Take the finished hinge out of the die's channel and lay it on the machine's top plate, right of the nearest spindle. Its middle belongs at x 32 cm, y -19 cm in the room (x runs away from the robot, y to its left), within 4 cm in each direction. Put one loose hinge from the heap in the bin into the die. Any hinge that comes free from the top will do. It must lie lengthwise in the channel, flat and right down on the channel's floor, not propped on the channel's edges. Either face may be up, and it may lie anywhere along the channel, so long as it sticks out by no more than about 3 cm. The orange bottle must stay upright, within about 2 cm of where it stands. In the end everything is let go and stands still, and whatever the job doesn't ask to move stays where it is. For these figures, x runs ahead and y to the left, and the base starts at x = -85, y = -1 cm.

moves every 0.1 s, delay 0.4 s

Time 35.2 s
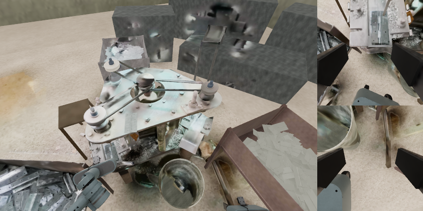C549 R601745281499594534600500503087e609641172 L431696318482586548592497539073e396647210 E500548

done
